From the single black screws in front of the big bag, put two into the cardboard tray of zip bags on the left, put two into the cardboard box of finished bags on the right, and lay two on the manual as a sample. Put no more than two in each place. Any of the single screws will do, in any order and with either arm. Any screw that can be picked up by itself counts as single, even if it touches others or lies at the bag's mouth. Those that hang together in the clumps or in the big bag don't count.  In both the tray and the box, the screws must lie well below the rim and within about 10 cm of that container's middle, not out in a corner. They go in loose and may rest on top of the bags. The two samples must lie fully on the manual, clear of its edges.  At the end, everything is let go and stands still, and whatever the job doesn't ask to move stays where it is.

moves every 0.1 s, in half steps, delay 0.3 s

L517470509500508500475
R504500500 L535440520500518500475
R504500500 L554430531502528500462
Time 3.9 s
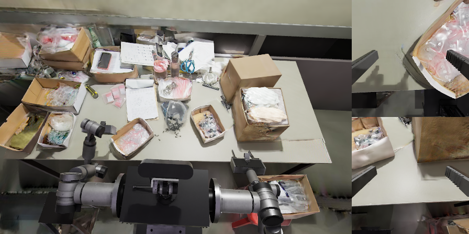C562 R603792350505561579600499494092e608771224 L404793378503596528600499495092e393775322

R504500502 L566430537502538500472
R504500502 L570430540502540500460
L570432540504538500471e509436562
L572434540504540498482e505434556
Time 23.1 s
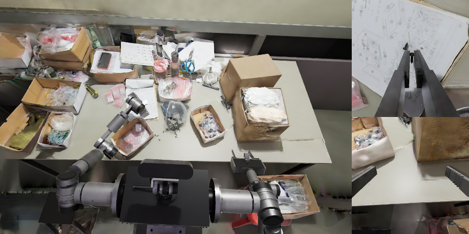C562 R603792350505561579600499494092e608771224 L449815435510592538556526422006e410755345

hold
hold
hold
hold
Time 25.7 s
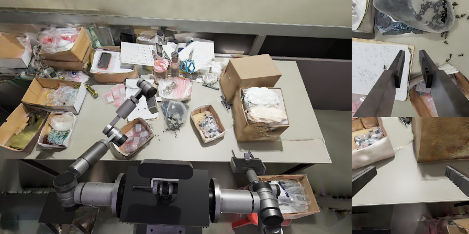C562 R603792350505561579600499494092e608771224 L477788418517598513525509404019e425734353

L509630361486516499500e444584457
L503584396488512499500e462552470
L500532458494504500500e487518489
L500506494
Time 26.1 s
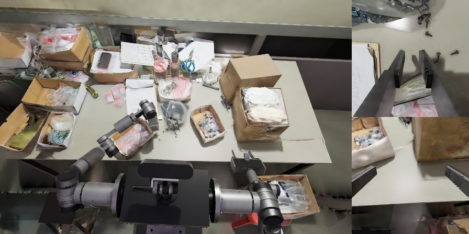C562 R603792350505561579600499494092e608771224 L478815397517598507516504401019e414751348

hold
hold
hold
L500502500
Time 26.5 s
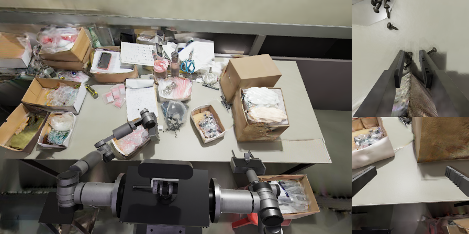C562 R603792350505561579600499494092e608771224 L478823387517599502512500401019e410757344

L500506502
L500510502
L500514500e513518483
L502510500502500500480e515520481
L502506496500500500480
L500502498500500500491
L500500500500500500494
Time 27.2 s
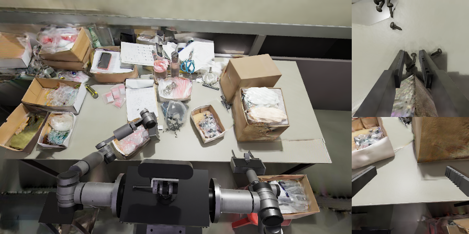C562 R603792350505561579600499494092e608771224 L478824388517598503513501401014e412758343

L498472500500494500494
L500444500500488500494e510496501
L496418502500476500494e514492503
L494400502502466498494
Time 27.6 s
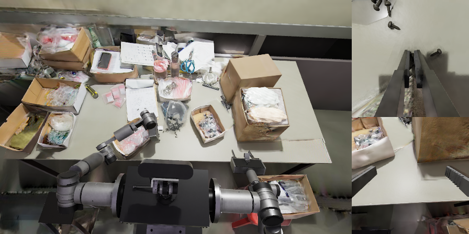C562 R603792350505561579600499494092e608771224 L478824388517599503514501401006e412759342

L486396505502464498494
L478396505500464500494
L462402510502464500494
L449410515502464498494
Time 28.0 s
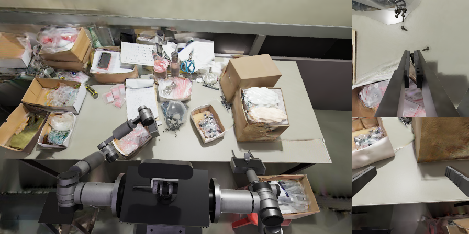C562 R603792350505561579600499494092e608771224 L477806388517598507534500406006e414757343

L468452510500480500494
L494490502
hold
hold
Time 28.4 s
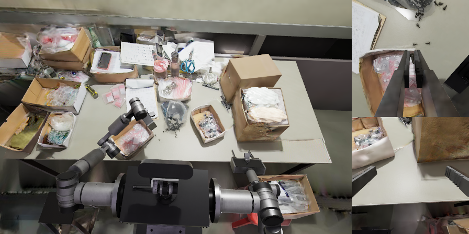C562 R603792350505561579600499494092e608771224 L469786390515598512558501418006e415752346

hold
L486518499500492498494e487516491
L450566497500468496494e458554466
L407616487498444498494e426590432
L378642466498432500494e407602403
L371634447500434500494e400592387
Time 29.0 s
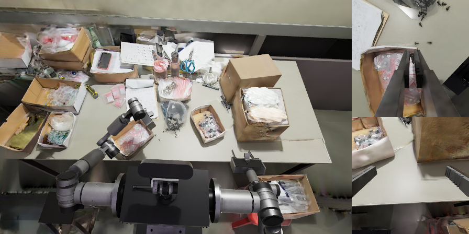C562 R603792350505561579600499494092e608771224 L466789390515598513564500423006e412755344

L387604442502446502494e412566394
L426562458500468502494e444534431
L473524481500490500494e481512473
L496506496
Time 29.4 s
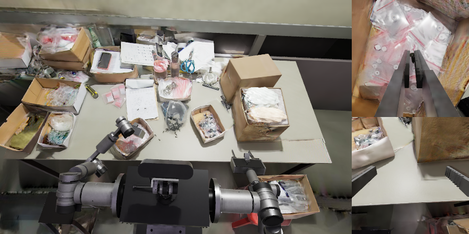C562 R603792350505561579600499494092e608771224 L441815383508598519592500462006e395773326

hold
hold
hold
L500500500500500500514
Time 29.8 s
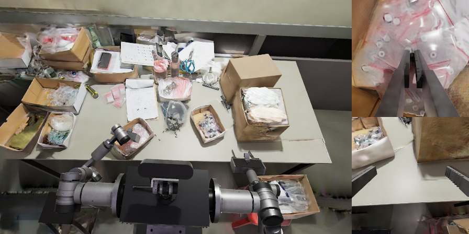C562 R603792350505561579600499494092e608771224 L435821379506598520595500470006e389777318

L500498500500500500514
L508472500500494500508
L514448501498486500500
L536428502498476500500
L556414503500468500500
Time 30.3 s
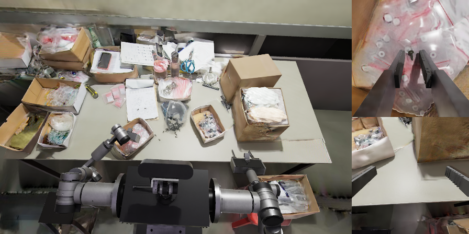C562 R603792350505561579600499494092e608771224 L435820379506598520596500472020e390776319

L570416504500466500500
L576420502500464500500
L580424502500466500500
L584428504498466500500
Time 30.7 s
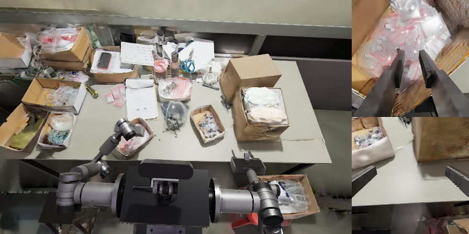C562 R603792350505561579600499494092e608771224 L444804379502598519600500492020e405772328

L586430501498466498500
L586430501500466498500
L550460501500482500500
L514488499
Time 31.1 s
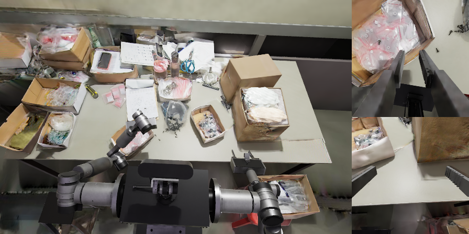C562 R603792350505561579600499494092e608771224 L461789380496598518598500520020e428762335

hold
hold
hold
L504518504500496500500e500506494
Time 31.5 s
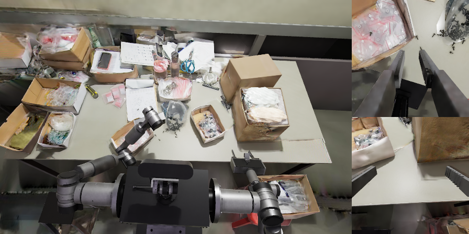C562 R603792350505561579600499494092e608771224 L470781380495598517595500531020e439755335

L520562509498486498500e501522480
L535612510498478498500e504538462
L536644504498476500500e505548450
L534654494498478500500e505546446
L525634487500484500500e503538452
L515586485500492500500e502524468
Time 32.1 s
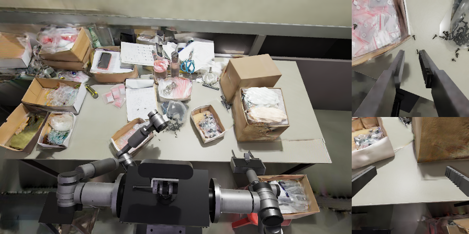C562 R603792350505561579600499494092e608771224 L475799382493599515590500543020e439760330

L506532492e501508488
L500504498
hold
hold
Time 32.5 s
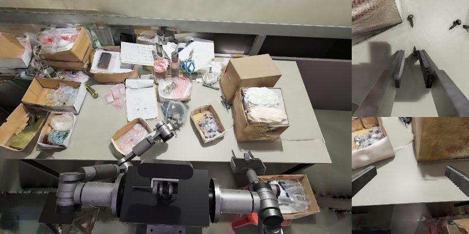C562 R603792350505561579600499494092e608771224 L479823379491599514586501552020e440767322

hold
L504504504
L508508506500498502500
L504510504
L502512502
L502508500500500500480
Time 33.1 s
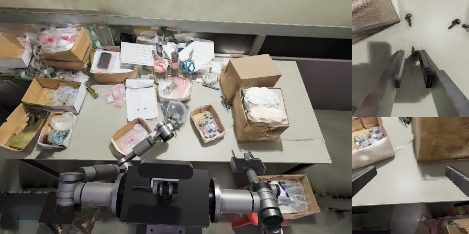C562 R603792350505561579600499494092e608771224 L480823380491599514585501552020e440767322

L500504500500500500480
L500502500502500500490e486502509
L500500500502500500494e486500509
L496472500500502498494
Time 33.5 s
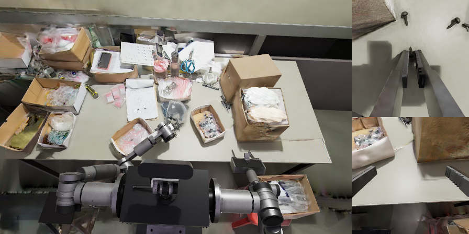C562 R603792350505561579600499494092e608771224 L481825381490599514585501552008e440767322

L494444500500500498494
L484424503502500496494
L476412505502502494494
L462414508502502494494
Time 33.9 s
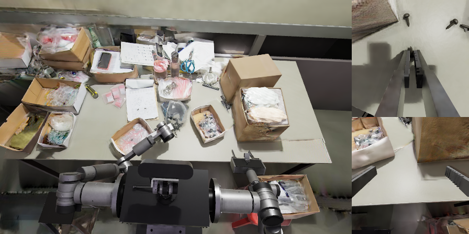C562 R603792350505561579600499494092e608771224 L480821380491598515585500552006e439767324

L452416509504502494494
L444424509504500494494
L438428509502500492494
L433432512502502492494
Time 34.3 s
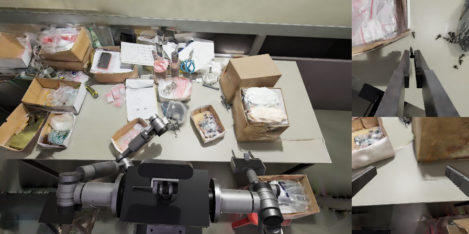C562 R603792350505561579600499494092e608771224 L474803382496599516586495552006e438764327

L429436514504502494494
L460466508
L492492502
hold
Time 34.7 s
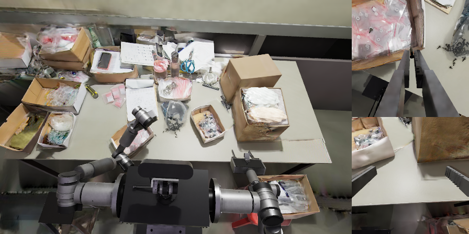C562 R603792350505561579600499494092e608771224 L460787384502598517585489551006e433762332

hold
L498516502e492510494
L488556509500502496494e479532475
L475602513500500492494e465556450
L458630510500500494494e456568432
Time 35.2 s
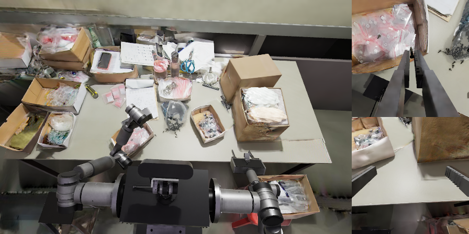C562 R603792350505561579600499494092e608771224 L456785385503598518585488552006e430763333

L444634503e454564426
L444616497502500500494e458552432
L462574494e472532453
L484528495e489512483
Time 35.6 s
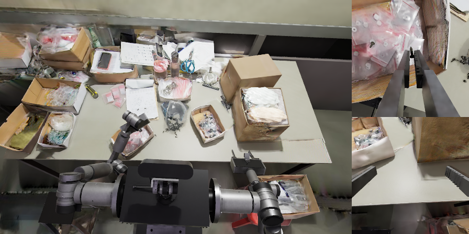C562 R603792350505561579600499494092e608771224 L450807387507598519585484550006e424773323

hold
hold
hold
hold
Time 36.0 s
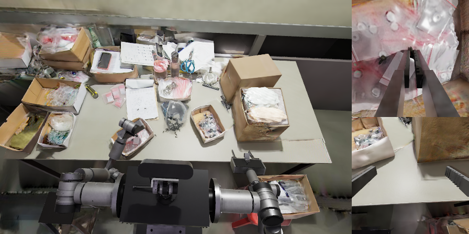C562 R603792350505561579600499494092e608771224 L442821386506598519585485550006e418779315

L502498500500500500520
L502498500500500500520
L500472500500500500513
L498446498
L498420494500500500540
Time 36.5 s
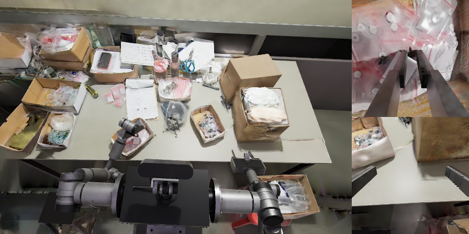C562 R603792350505561579600499494092e608771224 L442821386506598519585485550019e419779315

L497406488500500500540
L493408472502500500540
L486414457502500500540
L491454474500500500528
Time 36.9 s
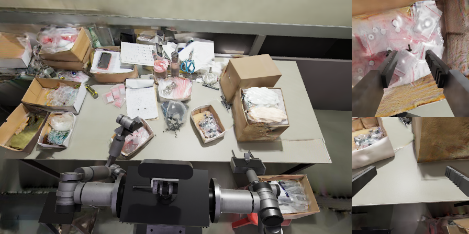C562 R603792350505561579600499494092e608771224 L442807385506598519585485550043e421776320

L500490496500500500515
hold
hold
hold
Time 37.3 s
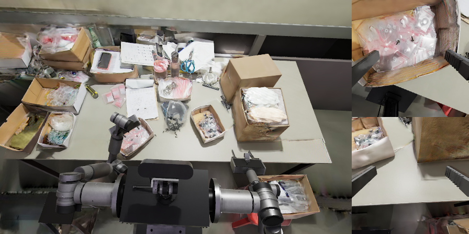C562 R603792350505561579600499494092e608771224 L440793380507598520585484550090e424772324

R487472513496494498476
R473444527490488497476
R466434544486480495462
R461434550480474493472
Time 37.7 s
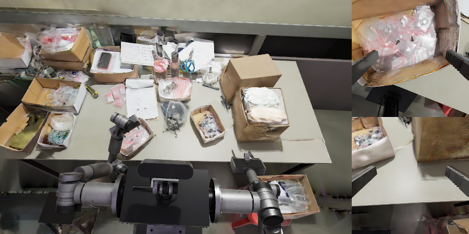C562 R603791350505562578600499495088e609773230 L440793380507598520585484550091e424772324

R457434554480472491460
R455434556480472491470
R455438554478472491482
R453438557480472491494
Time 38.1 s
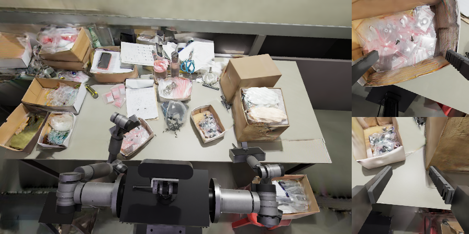C562 R595779359496573568599495510044e616781276 L440793380507598520585484550091e424772324

R451440555480472491500
R451442553478472493500
R474466531488484497500e493444554
R494490508e509484512
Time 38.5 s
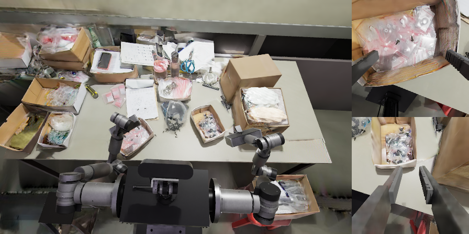C562 R585767370489584552594493532023e613767318 L440793380507598520585484550091e424772324

hold
hold
hold
R492502504e496502500
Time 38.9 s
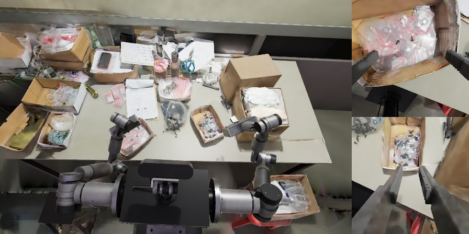C562 R580761375486589544590493542022e611757330 L440793380507598520585484550091e424772324

R475510517496498504500e482504503
R450520535493496510500e464510502
R427534550491496513500e448514503
R409550557489494511500e436516501
R393566558486494509500e424516498
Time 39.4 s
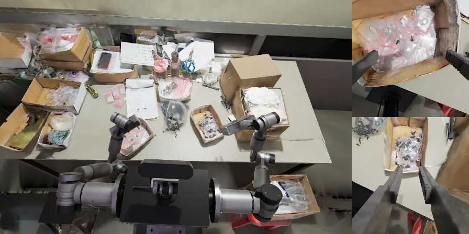C562 R576763378483589542590497543022e608757330 L440793380507598520585484550091e424772324

R383582554486492507500e416516494
R376598545488490501500e411514489
R373610529488490495500e409512483
R374616511489486491500e411508479
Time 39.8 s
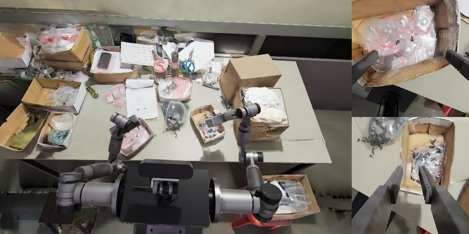C562 R556775391475591533588507547022e594760330 L440793380507598520585484550091e424772324

R382616496491484488500e417504476
R393608484495482486500e423502474
R409594475497482486500e433500474
R424576472497484488500e445498477
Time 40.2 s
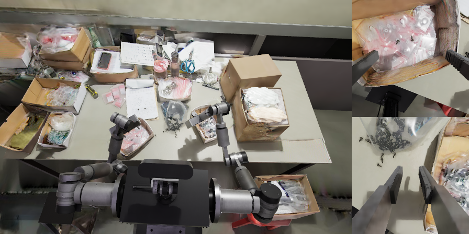C562 R529799397477594523584507554022e575763326 L440793380507598520585484550091e424772324

R445554477500486492500e461496482
R469530484500492496500e477500489
R490512493e492500494
hold
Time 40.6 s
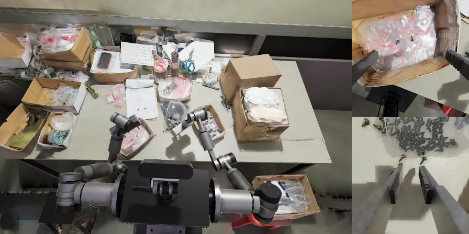C562 R511818392483597519577501564022e562762322 L440793380507598520585484550091e424772324

hold
hold
hold
R500502500
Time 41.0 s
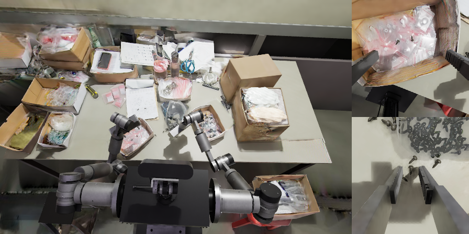C562 R508821390484597518576500566022e559762320 L440793380507598520585484550091e424772324

R500504500
R500506502
R500506502502498498500
R500506500
R498506500
R498506502
R500506500
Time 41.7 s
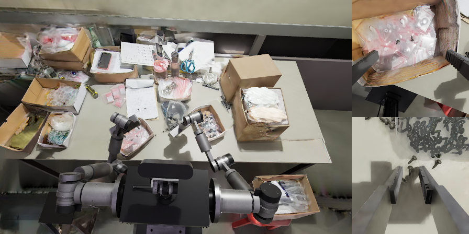C562 R508822391484597519575499566022e559762320 L440793380507598520585484550091e424772324

R500504500
R500504502
R500506500
R500506500
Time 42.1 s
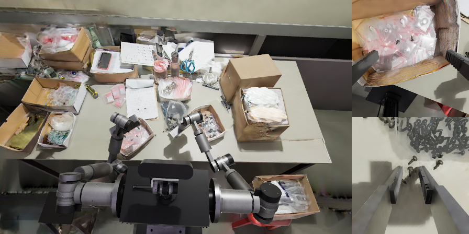C562 R508823391485597519575499566022e559763320 L440793380507598520585484550091e424772324

R500506500
R500506500
R500506500
R500506498
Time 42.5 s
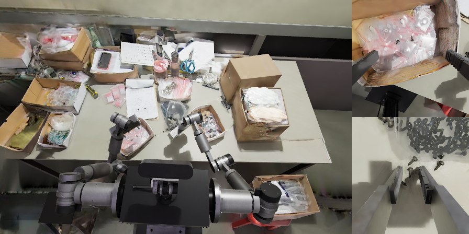C562 R508824391484597519575499566022e559763320 L440793380507598520585484550091e424772324

hold
R500500500
hold
R502500498
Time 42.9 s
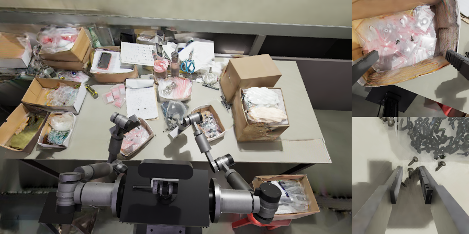C562 R508825391484597519575499567022e559763319 L440793380507598520585484550091e424772324

R502498498
hold
hold
hold
R500500500500500500479
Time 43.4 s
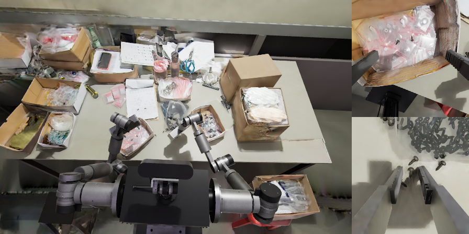C562 R508825391484597519575499567021e559763319 L440793380507598520585484550091e424772324

R500500500500500500479
R500500500500500500490
R500498500500500500495
R506472500500500500495
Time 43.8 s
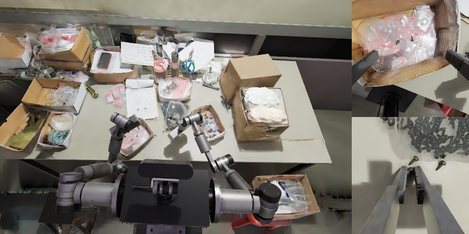C562 R508825391484597519575499567008e559763319 L440793380507598520585484550091e424772324

R514448499502500498495
R534432496504498496495
R550424493
R562426493504498496495
